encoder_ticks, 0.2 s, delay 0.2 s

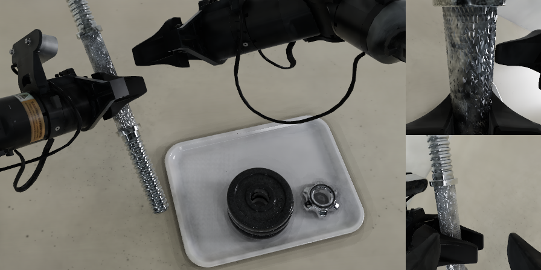R joints 23 115 -87 73 51 -49, 406 39 207, 15 85 -51, 56 -50 -66, 60. L joints -11 101 -46 69 -42 -94, 384 82 165, 52 -74 -43, -29 -63 72, 21. Camera 9 15 707, 48 -4 -87, -7 -100 0
2307,3352,1060,2875,2628,1489,60,1922,3195,1523,2834,1574,978,21

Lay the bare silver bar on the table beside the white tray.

2313,3358,1043,2931,2656,1442,60,1922,3195,1523,2834,1574,978,0
